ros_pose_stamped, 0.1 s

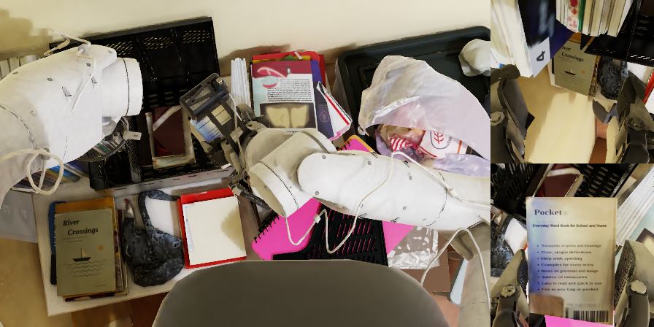R 412 42 310, 47 41 -78, 62 -78 -4, 79. L 416 290 282, 0 39 -92, 16 -91 -38, 80. Camera 188 11 1070, 21 -1 -98, -3 -100 0
right_pose: {position: {x: 0.4122, y: 0.0423, z: 0.3097}, orientation: {x: -0.893, y: -0.306, z: -0.305, w: 0.127}}
right_gripper: {position: 0.0794}
left_pose: {position: {x: 0.4158, y: 0.2904, z: 0.2821}, orientation: {x: -0.977, y: -0.078, z: -0.016, w: 0.198}}
left_gripper: {position: 0.0801}

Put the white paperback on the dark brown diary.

right_pose: {position: {x: 0.4160, y: 0.0722, z: 0.3017}, orientation: {x: -0.898, y: -0.290, z: -0.308, w: 0.125}}
right_gripper: {position: 0.0554}
left_pose: {position: {x: 0.4062, y: 0.3161, z: 0.2998}, orientation: {x: -0.972, y: -0.075, z: -0.006, w: 0.220}}
